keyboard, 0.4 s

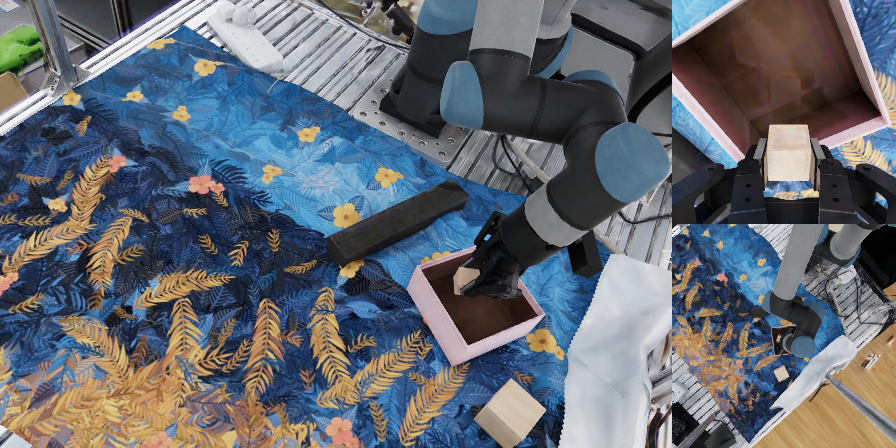R 287 660 423, -31 95 3, -7 1 -100, 28. Camera 776, 11 79 60, 99 -13 0

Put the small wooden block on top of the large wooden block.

> d43 f3 s125 q22 x28
